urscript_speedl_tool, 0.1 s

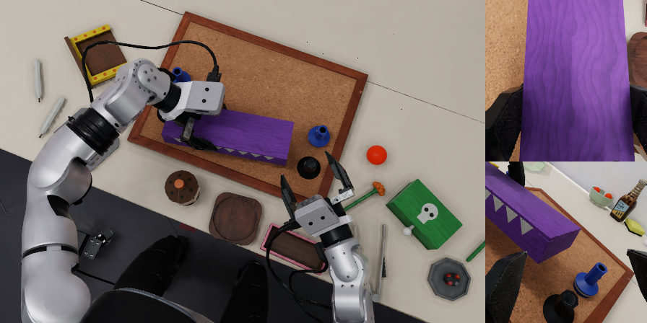R 107 728 152, -35 13 93, 82 -43 37, 81. L -45 758 234, 65 73 -23, -20 -12 -97, 72. Camera 849, 0 97 22, 100 0 0

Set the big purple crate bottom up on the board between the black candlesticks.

speedl(in_tool([-0.072, 0.075, -0.097, -0.32, -0.17, 0.59]), a=5) # right
rq_move(0) # right
speedl(in_tool([-0.028, 0.006, 0.107, -0.11, -0.17, 0.55]), a=5) # left
rq_move(155) # left
